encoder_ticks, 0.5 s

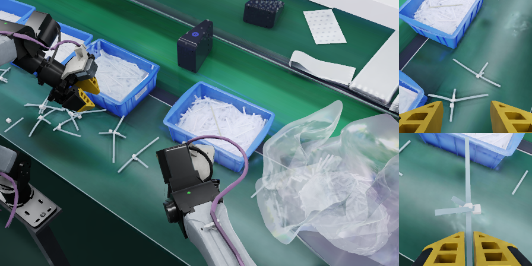R joints 58 67 48 -35 20 22, 209 -83 145, 58 29 -76, 48 -88 4, 4. L joints 17 67 56 -64 46 69, 242 260 184, 39 -63 -68, -85 -52 0, 40. Camera -191 -387 932, 51 39 -77, 60 -80 0
2703,2812,2591,1655,2273,2297,4,2244,2806,2680,1323,2569,2834,40

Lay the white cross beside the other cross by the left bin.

2508,2961,2708,1767,1795,1696,0,2160,2902,2721,1286,2600,2957,40
